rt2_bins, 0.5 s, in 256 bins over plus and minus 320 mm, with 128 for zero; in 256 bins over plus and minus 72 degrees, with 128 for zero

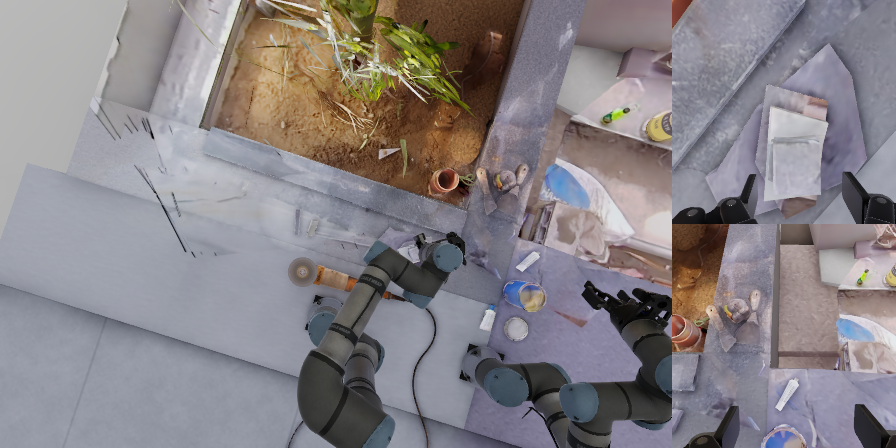R 379 -360 425, 50 1 -87, 2 -100 0, 87. L 334 62 133, 0 1 -100, -77 -64 0, 68. Camera 282 353 1422, 5 2 -100, 30 -95 0

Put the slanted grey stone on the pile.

0 128 128 128 128 128 128 0 134 140 126 128 128 135 55
